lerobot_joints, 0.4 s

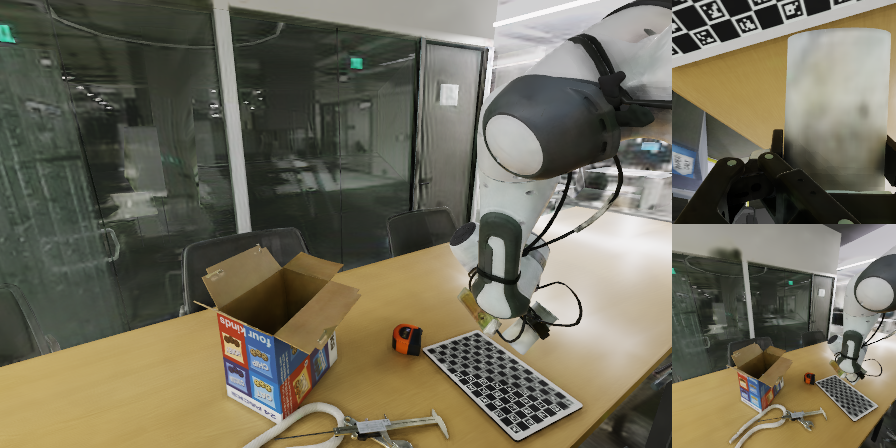R joints 22 50 -41 -118 -24 153 123, 509 -293 109, -16 -62 -77, 94 -33 7, 67. Camera 62 431 608, 88 -38 -30, -40 -91 -3
{"j1.pos": 22.3, "j2.pos": 49.8, "j3.pos": -41.5, "j4.pos": -118.0, "j5.pos": -23.5, "j6.pos": 153.4, "j7.pos": 123.4, "grip.pos": 76}

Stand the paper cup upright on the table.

{"j1.pos": 30.3, "j2.pos": 69.9, "j3.pos": -48.6, "j4.pos": -107.0, "j5.pos": -28.2, "j6.pos": 143.5, "j7.pos": 134.2, "grip.pos": 76}
